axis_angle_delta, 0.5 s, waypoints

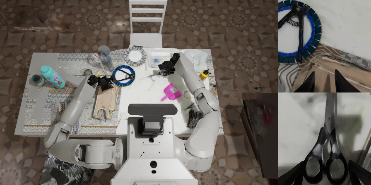R 667 -168 42, -12 36 -93, 94 34 1, 64. L 502 257 122, 17 -52 -84, -96 -28 -2, 29. Camera -15 51 1409, 34 0 -94, 1 -100 1

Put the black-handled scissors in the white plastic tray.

right position: 4.0 -0.7 4.1; rotation: 0.03 -0.06 -1.00 17.6; gripper: 2.4
left position: 0.0 0.0 0.0; gripper: 3.1
